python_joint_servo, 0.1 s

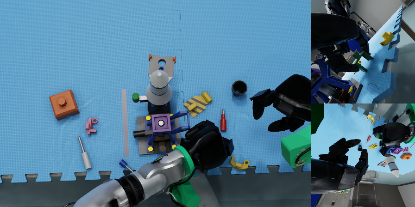R joints -31 -73 31 24 5 -41 22, 285 -209 188, -14 34 -93, 67 72 16, 25, tips -3 66 134, -3 99 132, -43 38 56. L joints -43 7 -71 28 86 3 7, 282 -101 39, 65 -3 -76, 5 100 0, 47, tips 8 -58 135, 6 -111 136, -37 -38 67. Camera 79 29 1040, 29 -2 -96, -7 -100 0
right.servo_j([-0.533, -1.280, 0.535, 0.410, 0.085, -0.718, 0.380])
right.gripper.move(0.025)
right.move_thumb(-0.003, 0.066, 0.134)
right.move_index(-0.003, 0.099, 0.132)
right.move_middle(-0.043, 0.038, 0.056)
left.servo_j([-0.747, 0.119, -1.242, 0.496, 1.496, 0.051, 0.129])
left.gripper.move(0.047)
left.move_thumb(0.008, -0.058, 0.135)
left.move_index(0.006, -0.111, 0.136)
left.move_middle(-0.037, -0.038, 0.067)

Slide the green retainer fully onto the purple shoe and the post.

right.gripper.move(0.032)
right.move_thumb(-0.002, 0.067, 0.134)
right.move_index(-0.003, 0.098, 0.132)
left.servo_j([-0.760, 0.155, -1.230, 0.401, 1.482, 0.039, 0.063])
left.gripper.move(0.000)
